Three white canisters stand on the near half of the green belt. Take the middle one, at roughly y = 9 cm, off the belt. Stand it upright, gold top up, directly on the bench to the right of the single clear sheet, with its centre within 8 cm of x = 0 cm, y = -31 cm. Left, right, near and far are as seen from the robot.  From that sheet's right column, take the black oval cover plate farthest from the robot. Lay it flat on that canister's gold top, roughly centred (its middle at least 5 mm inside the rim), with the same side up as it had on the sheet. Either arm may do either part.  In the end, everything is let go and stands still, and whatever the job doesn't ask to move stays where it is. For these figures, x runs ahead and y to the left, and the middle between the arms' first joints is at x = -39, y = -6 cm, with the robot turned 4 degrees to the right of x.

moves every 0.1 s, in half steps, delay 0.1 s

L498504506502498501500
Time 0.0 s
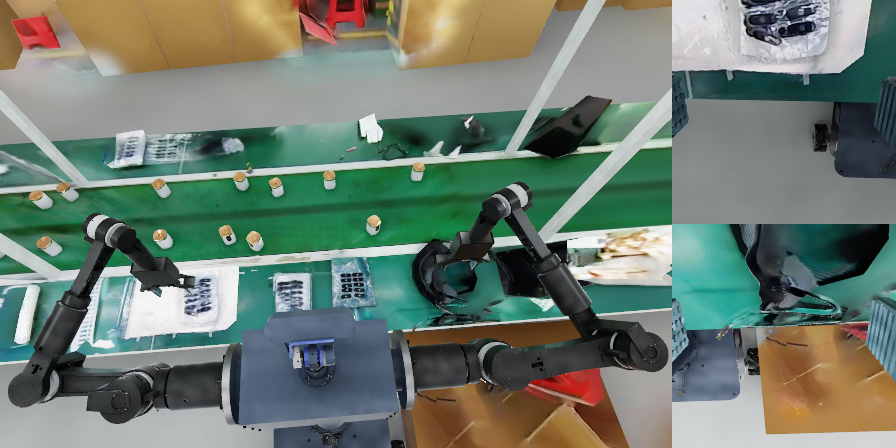C560 R593783373501600500600499505085 L374785354498600498600502507086

L491520523505496506500
L486536544511492513500
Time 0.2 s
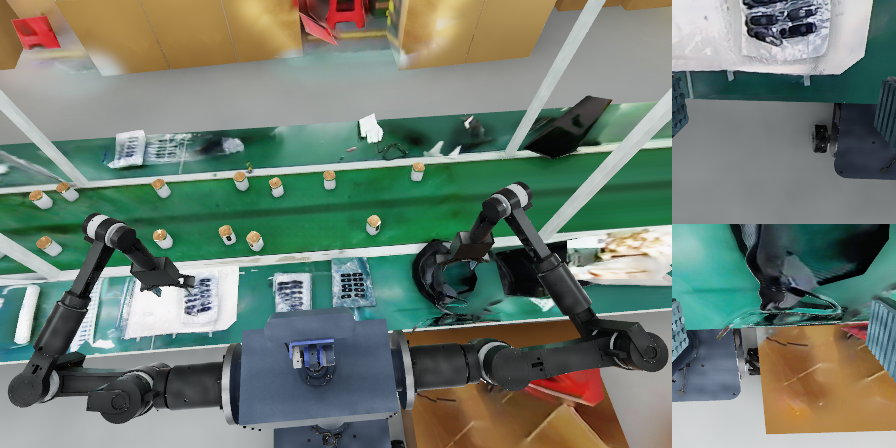C560 R593783373501600500600499505085 L372786355496600499600504509086

L482548566514490518500
L481556582520490520500
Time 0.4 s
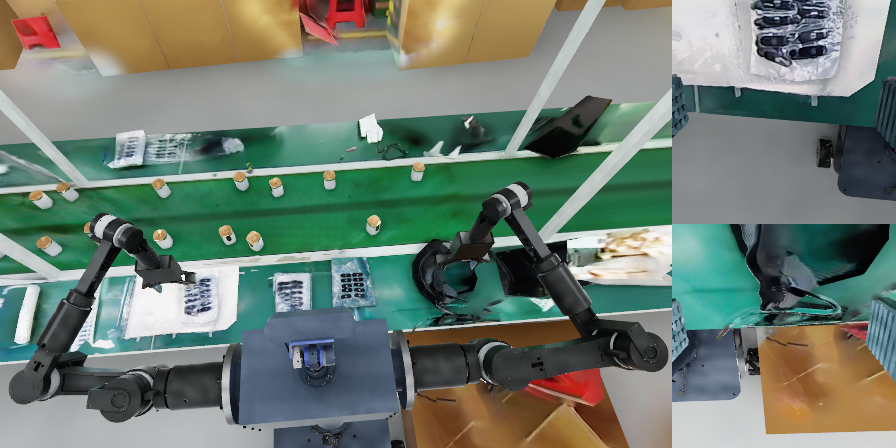C560 R593783373501600500600499505085 L371789360491600503599508513086

L487564597526492521500
L499566605530496519500
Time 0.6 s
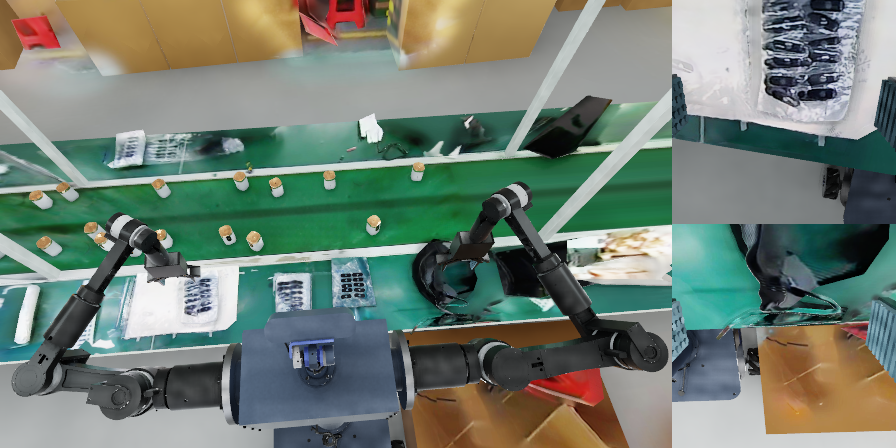C560 R593783373501600500600499505085 L369797373481597514597516520086

L514564611533500516500
L534560613535506513500
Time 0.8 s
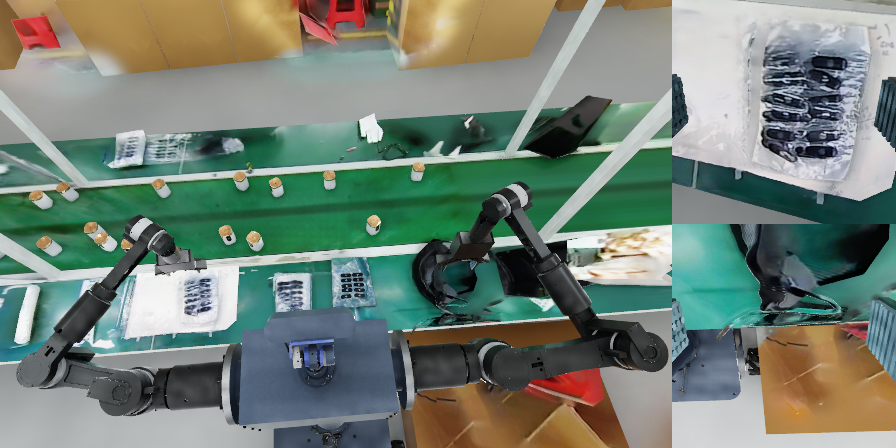C560 R593783373501600500600499505085 L369802382476594523596519522086

L561558610539512508500
L584550599539516501500
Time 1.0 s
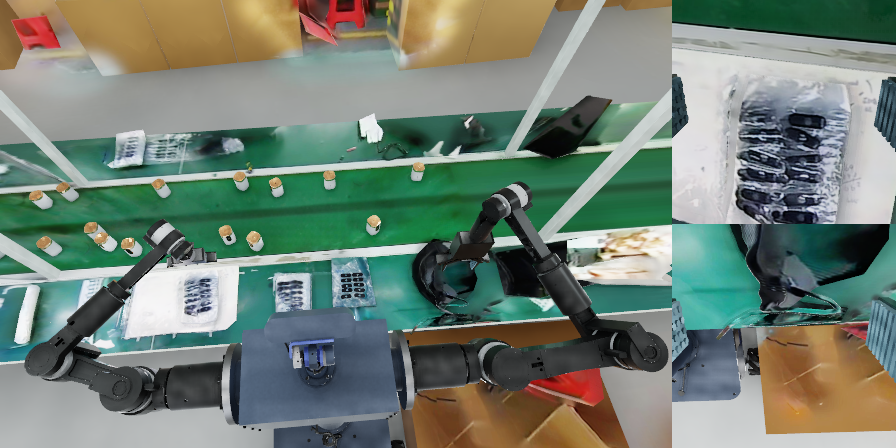C560 R593783373501600500600499505085 L375809398472587540595520523086

L608546587535522496500
L621540567531524491500
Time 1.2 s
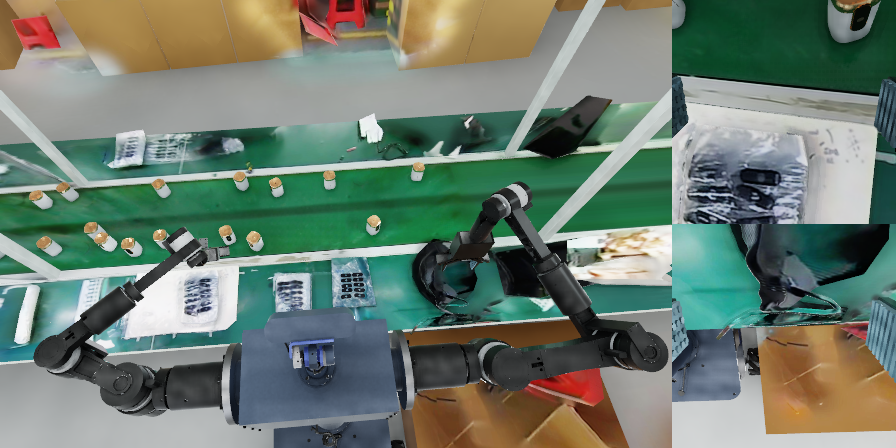C560 R593783373501600500600499505085 L384813405475583551597517520086

L630532549527524487500
L626524531522522486500
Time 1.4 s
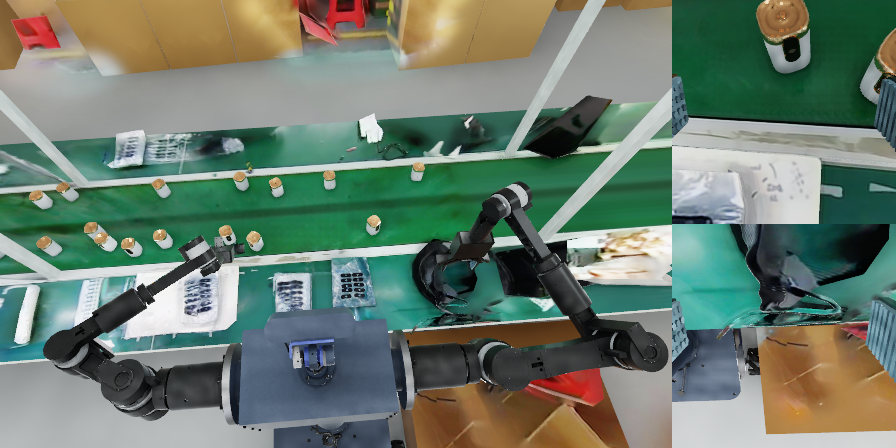C560 R593783373501600500600499505085 L397816412483577562599511513086

L609520516518520486500
L581514507513516489500
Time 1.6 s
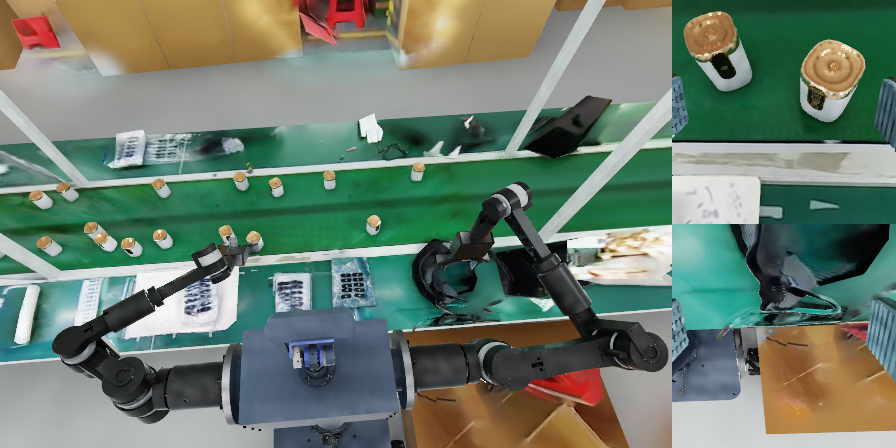C560 R593783373501600500600499505085 L413818416495571570600503504086

L548510502506508495500
L517506500
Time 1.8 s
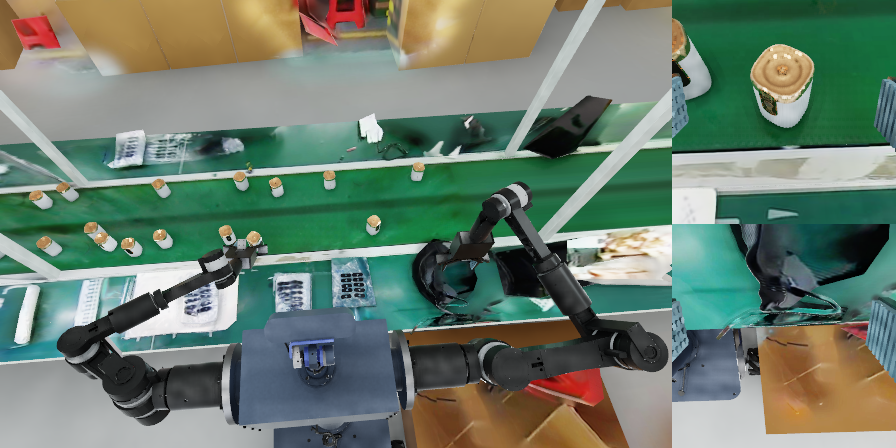C560 R593783373501600500600499505085 L418819416498570572600501501086

L501504498
L496504499
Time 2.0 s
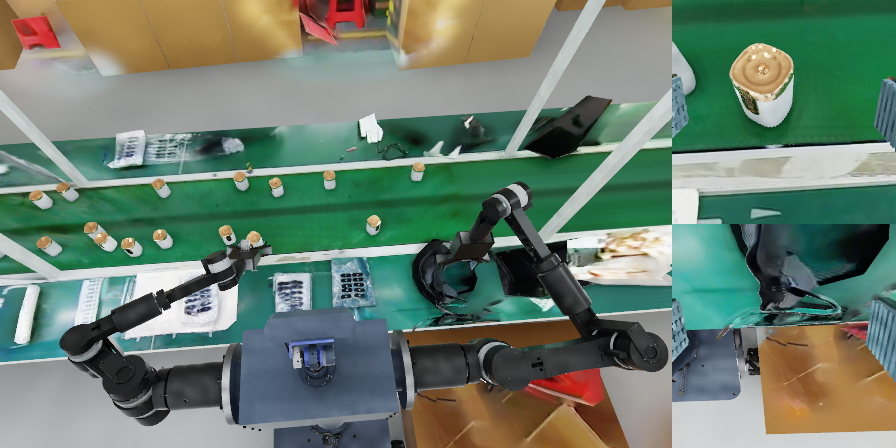C560 R593783373501600500600499505085 L420819416500569572600500500086

L496504499
L496504499
L497504500
hold
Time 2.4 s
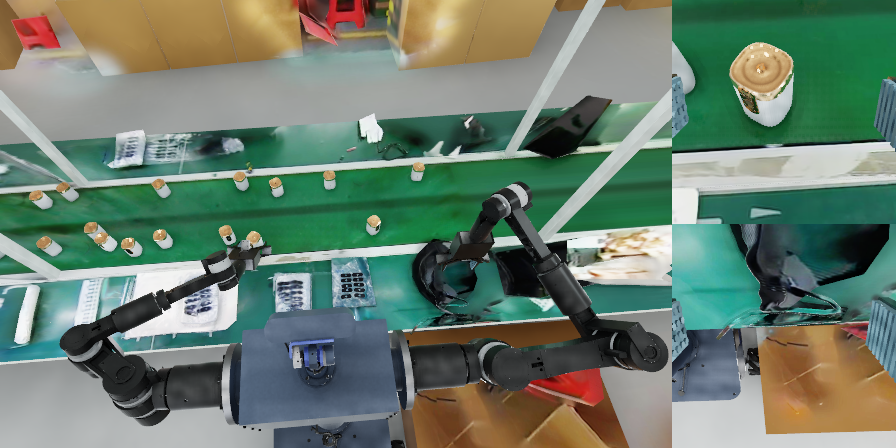C560 R593783373501600500600499505085 L420819416500569572600500500086

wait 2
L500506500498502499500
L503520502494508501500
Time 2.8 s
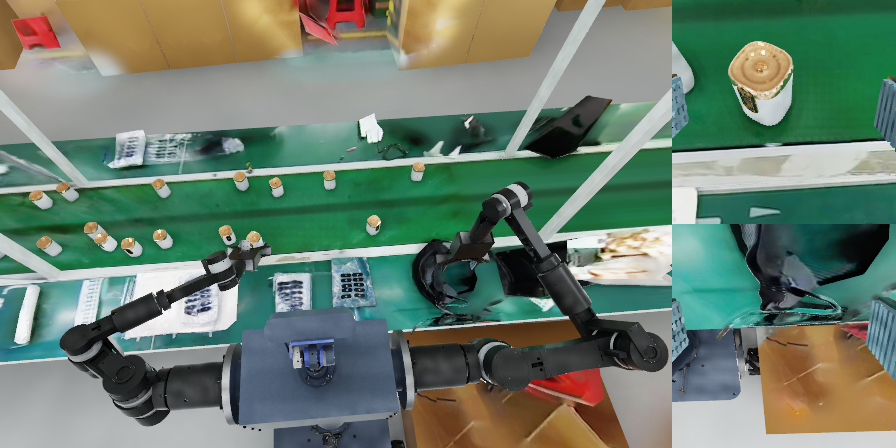C560 R593783373501600500600499505085 L420819416500569572600500499086

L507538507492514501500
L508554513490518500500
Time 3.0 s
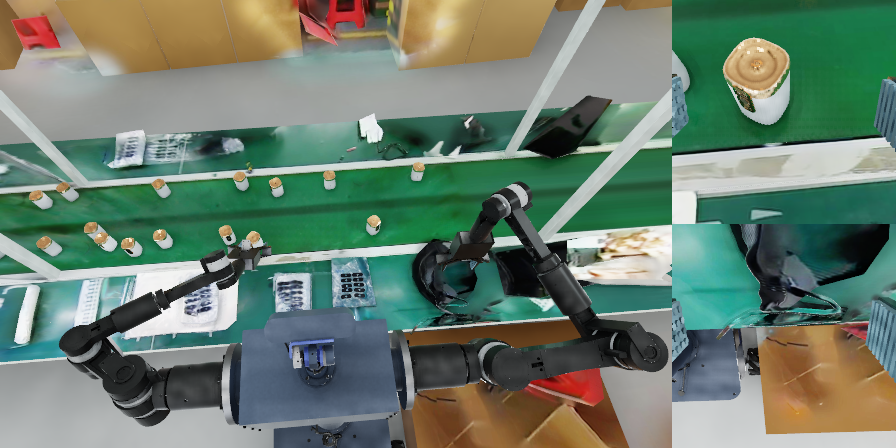C560 R593783373501600500600499505085 L421822417503571571600501495086

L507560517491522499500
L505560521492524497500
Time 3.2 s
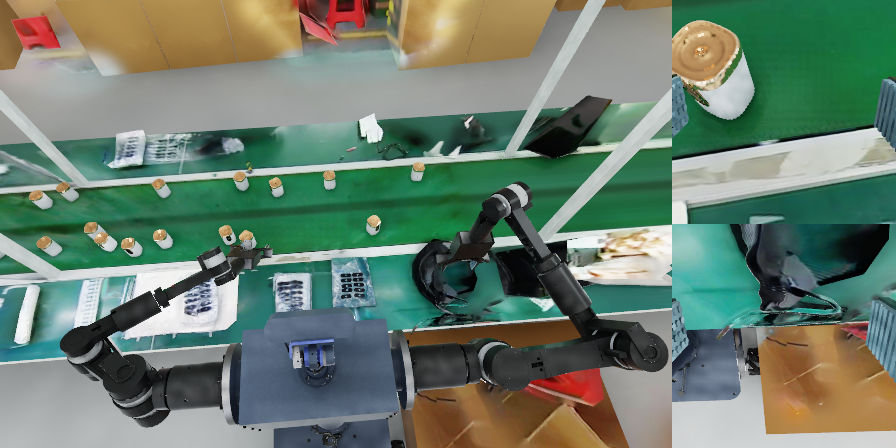C560 R593783373501600500600499505085 L422830419510574567599501485086

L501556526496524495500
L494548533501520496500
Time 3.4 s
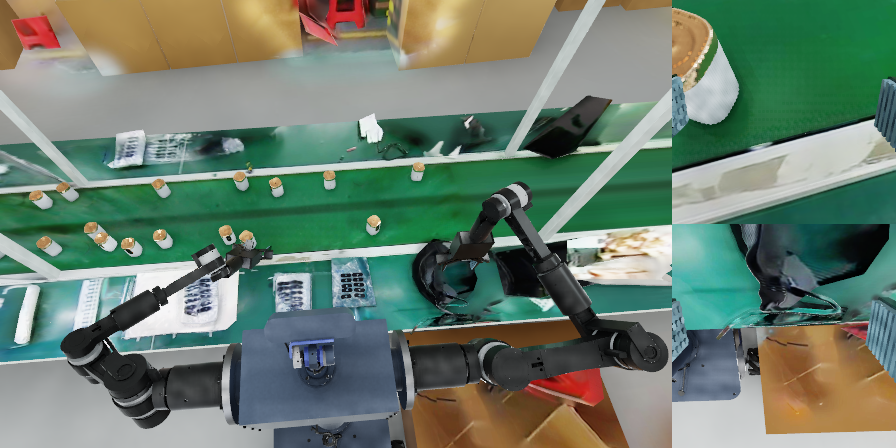C560 R593783373501600500600499505085 L423834421515575565597500477086

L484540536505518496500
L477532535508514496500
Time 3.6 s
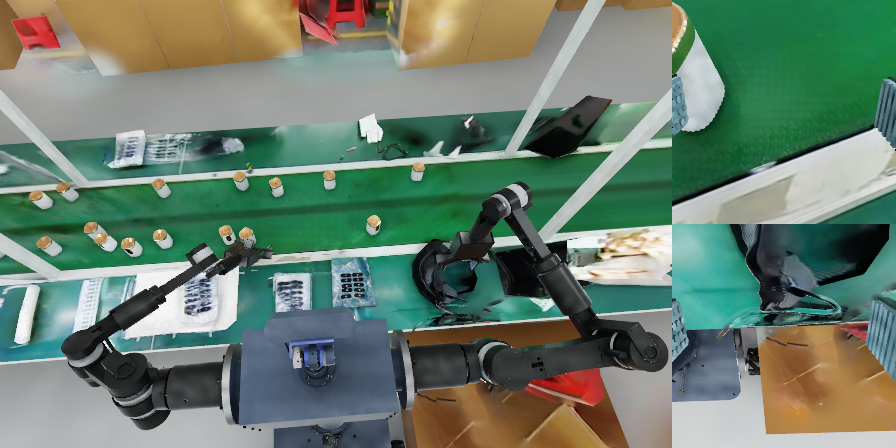C560 R593783373501600500600499505085 L422840425523573564594499467086

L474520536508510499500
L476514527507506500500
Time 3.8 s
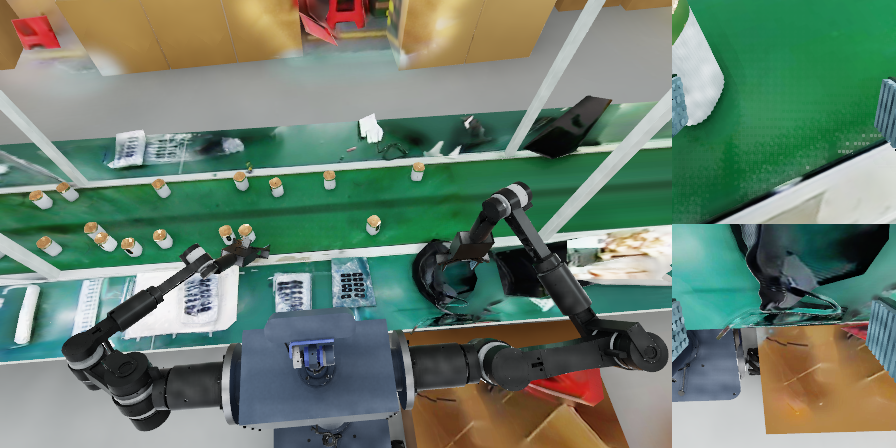C560 R593783373501600500600499505085 L420842428525571565593500464086

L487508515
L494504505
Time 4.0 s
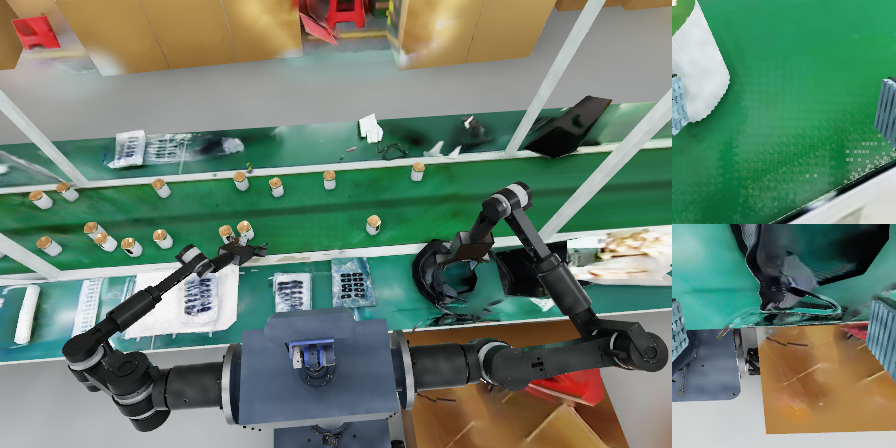C560 R593783373501600500600499505085 L417843431526570566593501462086

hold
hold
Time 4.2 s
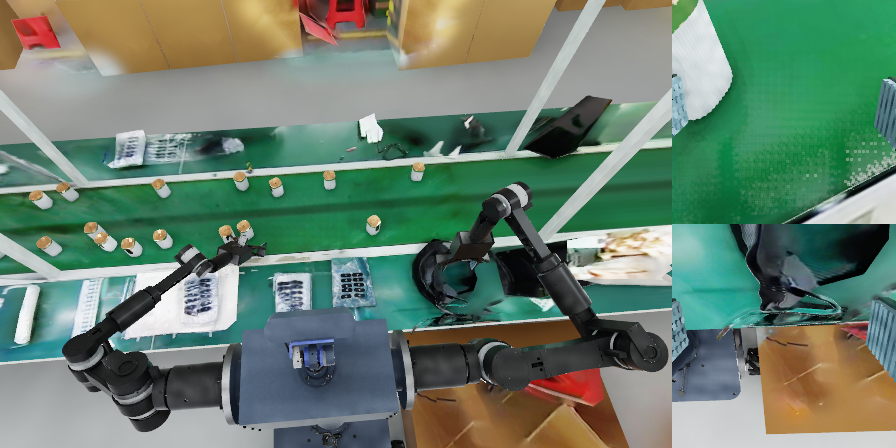C560 R593783373501600500600499505085 L416843431526570566593501463086

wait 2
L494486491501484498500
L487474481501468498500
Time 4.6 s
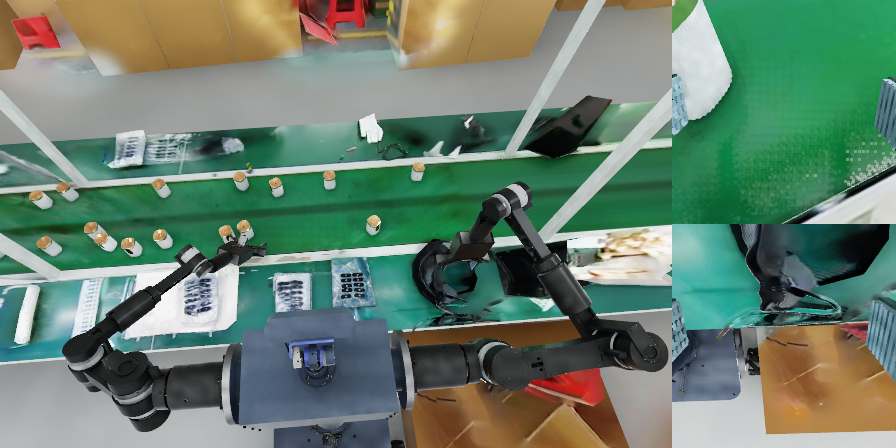C560 R593783373501600500600499505085 L415843430523570568595498469086

L482470487502466504477
L487472493502464504477
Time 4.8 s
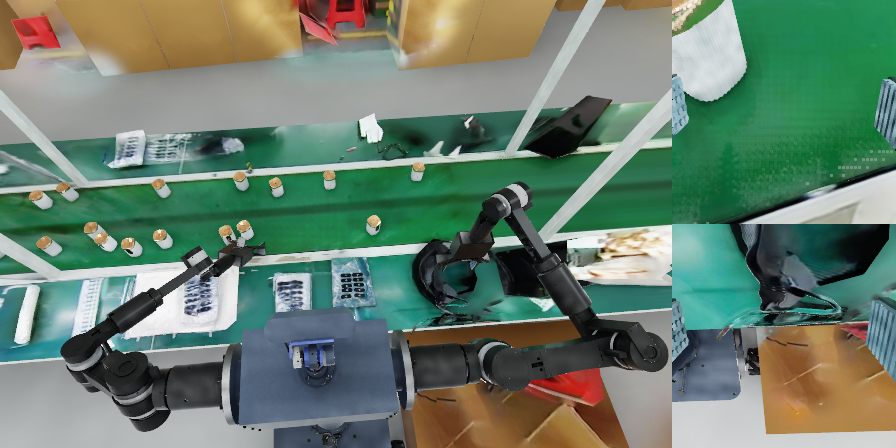C560 R593783373501600500600499505085 L414840429516570570598498479083

L487478501500464503484
L492478504500466503500
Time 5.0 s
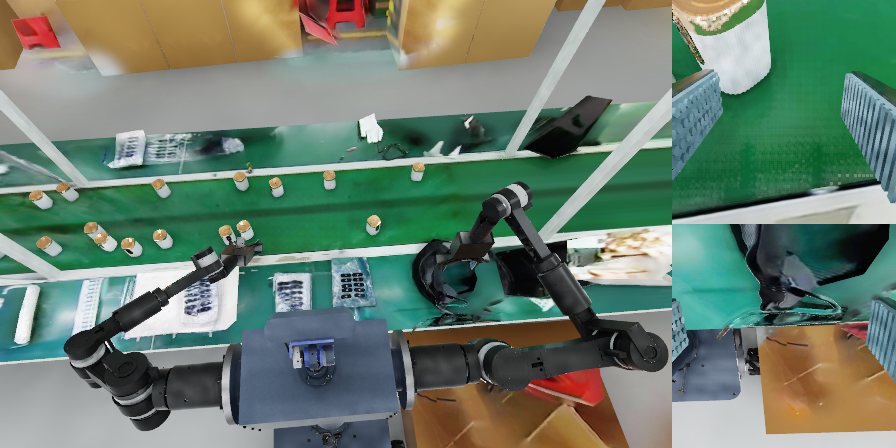C560 R593783373501600500600499505085 L412838428505570572600499493059

L493482510502464501505
L496486512500464500500
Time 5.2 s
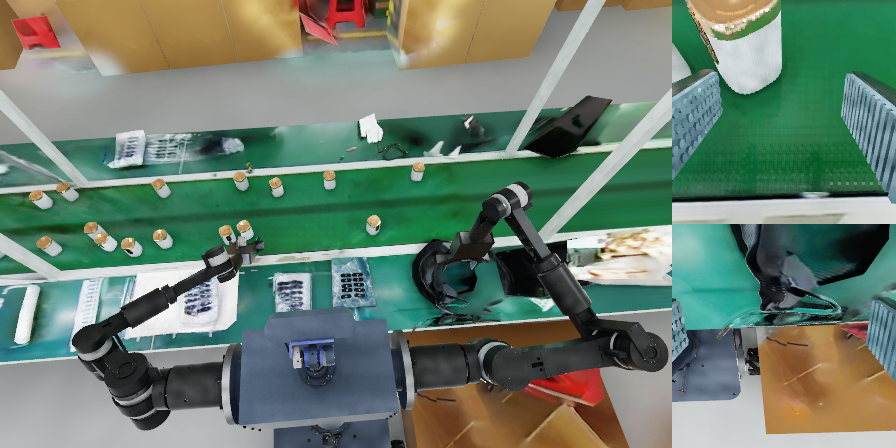C560 R593783373501600500600499505085 L411836429495570572600499507061

L499488512500472500500
L503492510500482500500
